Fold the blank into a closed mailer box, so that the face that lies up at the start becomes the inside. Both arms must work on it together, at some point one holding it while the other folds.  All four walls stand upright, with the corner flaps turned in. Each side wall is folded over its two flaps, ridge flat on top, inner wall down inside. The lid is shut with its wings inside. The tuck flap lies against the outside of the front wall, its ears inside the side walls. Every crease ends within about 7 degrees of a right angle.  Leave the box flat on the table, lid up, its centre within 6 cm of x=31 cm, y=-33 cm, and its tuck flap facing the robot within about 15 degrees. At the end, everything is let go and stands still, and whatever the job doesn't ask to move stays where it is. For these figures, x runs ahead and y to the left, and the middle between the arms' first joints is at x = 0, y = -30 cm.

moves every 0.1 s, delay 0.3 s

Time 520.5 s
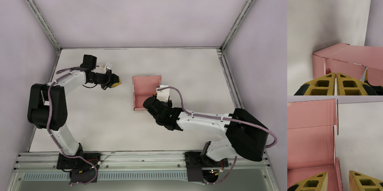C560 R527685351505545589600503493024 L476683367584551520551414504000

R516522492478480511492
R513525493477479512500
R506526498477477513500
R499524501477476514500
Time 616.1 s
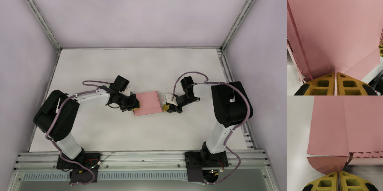C560 R528713343425565490488502599000 L500702338568573505573432505000

hold
hold
hold
hold
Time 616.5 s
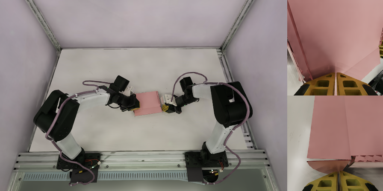C560 R528713343424565490488502599000 L500702338568573505573432505000

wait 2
R500500500
R499500500
R498500499
R497499499
R498499500
R499499501
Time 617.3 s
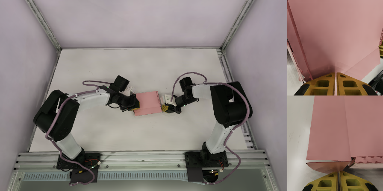C560 R527713343424565490488502599000 L500702338568573505573432505000

R500499501
R500498501
R500499501
hold
